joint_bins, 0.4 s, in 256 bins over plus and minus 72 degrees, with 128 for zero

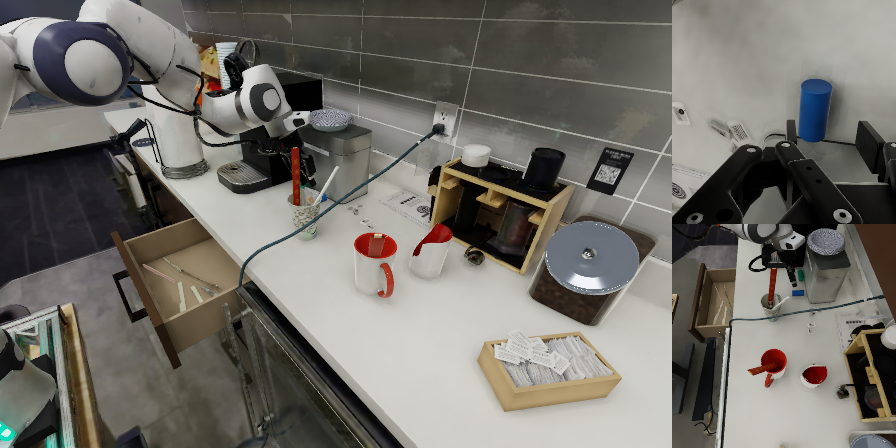R joints 19 40 -1 -80 -26 130 32, 751 186 272, 25 -26 -93, 1 96 -27, 48. Camera 245 -581 722, 52 65 -55, 78 -62 1

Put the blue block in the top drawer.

127 134 128 132 127 130 127 140
